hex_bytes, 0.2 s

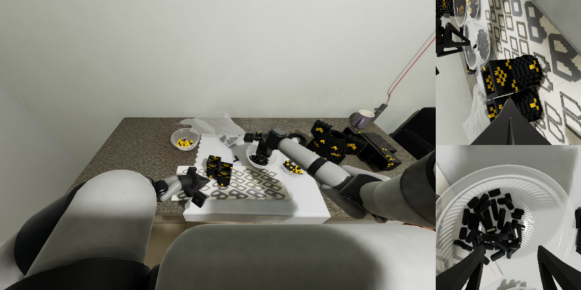R 222 587 532, -3 95 30, 36 -27 89, 52. L -48 554 343, 74 53 41, -39 84 -38, 0. Base. Camera 671, 0 71 70, 100 1 0

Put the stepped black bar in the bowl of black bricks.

80282D5CB7EF81B7FE676800800800800800800FFF800800800
